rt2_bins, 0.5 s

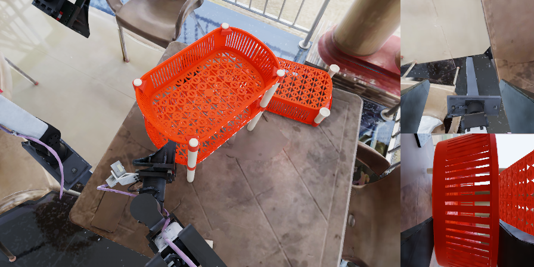R 214 59 139, 80 60 2, 1 -6 100, 63. L 270 411 315, 46 -1 -89, 3 -100 2, 87. Camera 60 -165 776, 33 27 -90, 63 -78 0

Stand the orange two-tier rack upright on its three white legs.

0 125 133 129 124 125 132 139 128 128 128 128 128 128 0
